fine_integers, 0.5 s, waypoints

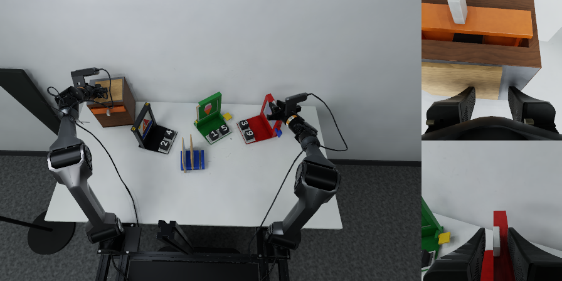R 520 -310 187, 86 33 -38, 36 -93 0, 28. L 549 452 201, 72 8 -69, -18 98 -8, 43. Camera -98 -50 1001, 47 1 -88, 3 -100 1
51996,-31018,18730,-24091,-4469,-16211,2783,54876,45244,20084,-2547,23221,19,4331

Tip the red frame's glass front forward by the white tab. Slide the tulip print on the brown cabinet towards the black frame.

51981,-30980,18762,-24083,-4480,-16182,0,55421,42203,20056,-2512,23238,2,4366
